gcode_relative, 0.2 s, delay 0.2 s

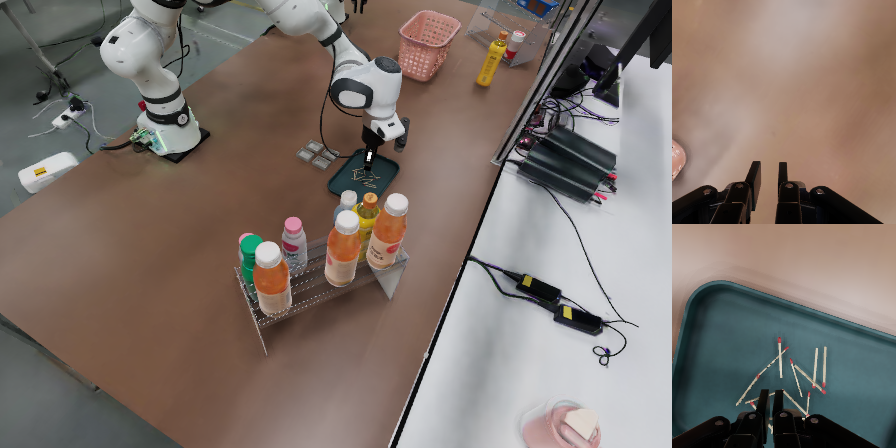R 611 -316 44, -2 1 -100, 28 -96 -1, 7. L 320 124 292, 4 -7 -100, -80 -60 1, 18. Camera 888 -1139 884, -24 54 -81, 87 49 6

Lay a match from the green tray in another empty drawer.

T1 G91 G1 X-0.5 Y0.3 Z-3.2 A0.2 B0.2 C0.2 S6.8
T2 G91 G1 X0.0 Y0.0 Z0.0 A0.0 B0.0 C0.0 S17.8
